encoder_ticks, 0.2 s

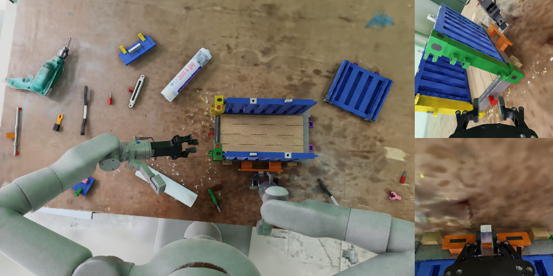R joints 104 50 -126 -135 -32 -5 64, 292 -143 50, 27 3 -96, -14 99 -1, 16. L joints -89 70 128 -109 -2 -32 4, 352 95 106, 26 -91 -33, -60 11 -79, 31. Camera 265 32 1150, 12 2 -99, 16 -99 0
3231,2617,616,507,1689,1991,2773,16,1040,2839,3506,810,2026,1685,2098,31

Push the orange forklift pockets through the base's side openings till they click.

3234,2610,622,523,1701,1979,2770,0,1040,2839,3506,810,2026,1685,2098,32
